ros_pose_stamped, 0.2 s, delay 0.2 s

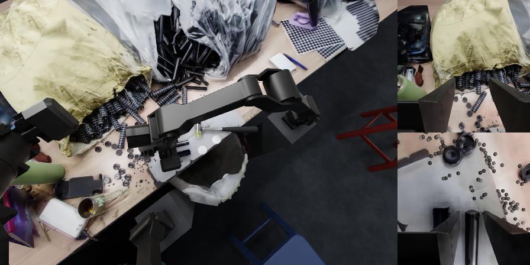R 206 157 19, 9 22 -97, 93 -38 0, 29. L 318 328 309, 77 -3 -64, -3 -100 1, 41. Camera 47 123 603, 22 -16 -96, -60 -80 0
right_pose: {position: {x: 0.2064, y: 0.1565, z: 0.0191}, orientation: {x: -0.824, y: -0.554, z: -0.099, w: 0.067}}
right_gripper: {position: 0.0293}
left_pose: {position: {x: 0.3178, y: 0.3283, z: 0.3091}, orientation: {x: 0.905, y: -0.009, z: 0.425, w: 0.012}}
left_gripper: {position: 0.0410}

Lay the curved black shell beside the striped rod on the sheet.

right_pose: {position: {x: 0.2065, y: 0.1566, z: 0.0188}, orientation: {x: -0.824, y: -0.554, z: -0.100, w: 0.067}}
right_gripper: {position: 0.0246}
left_pose: {position: {x: 0.3177, y: 0.3284, z: 0.3093}, orientation: {x: 0.905, y: -0.008, z: 0.426, w: 0.012}}
left_gripper: {position: 0.0418}
